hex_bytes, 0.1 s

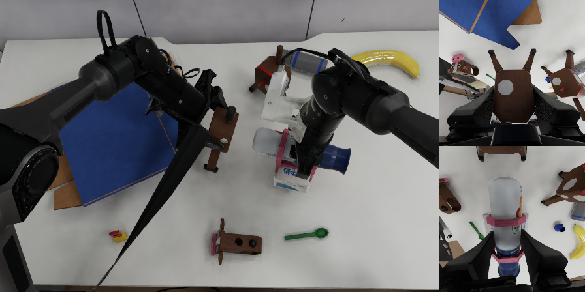R 114 716 302, -11 99 1, 29 2 96, 48. L -37 714 342, 56 81 -18, 28 2 96, 62. Camera 851, -5 92 40, 100 5 0

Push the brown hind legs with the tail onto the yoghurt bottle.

800800800800800800F377E9807829800800800CA4
